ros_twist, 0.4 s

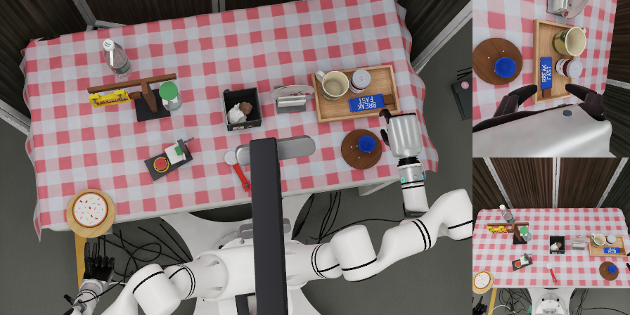R 344 -417 224, 51 20 -84, 85 3 53, 39, tips 2 70 130, 4 130 137, -8 89 82, -26 88 79, -46 93 78. L 139 463 6, 100 -1 0, 0 0 -100, 97, tips -4 39 132, -5 152 140, 9 85 83, 27 86 78, 45 93 75. Camera 37 37 1814, 17 -2 -99, -14 -99 0

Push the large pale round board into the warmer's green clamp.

right_twist: {linear: {x: 0.000, y: 0.000, z: 0.000}, angular: {x: 0.00, y: 0.00, z: 0.00}}
right_gripper: {position: 0.044}
right_thumb: {thumb_x: 0.000, thumb_y: 0.000, thumb_z: 0.000}
right_index: {index_x: 0.000, index_y: 0.000, index_z: 0.000}
right_middle: {middle_x: 0.000, middle_y: 0.000, middle_z: 0.000}
right_ring: {ring_x: 0.000, ring_y: 0.000, ring_z: 0.000}
right_little: {little_x: 0.000, little_y: 0.000, little_z: 0.000}
left_twist: {linear: {x: 0.042, y: -0.006, z: -0.005}, angular: {x: 0.01, y: 0.00, z: -0.01}}
left_gripper: {position: 0.047}
left_thumb: {thumb_x: 0.001, thumb_y: 0.046, thumb_z: 0.003}
left_index: {index_x: 0.007, index_y: -0.051, index_z: 0.002}
left_middle: {middle_x: 0.000, middle_y: 0.000, middle_z: 0.000}
left_ring: {ring_x: 0.000, ring_y: 0.000, ring_z: 0.000}
left_little: {little_x: 0.000, little_y: 0.000, little_z: 0.000}
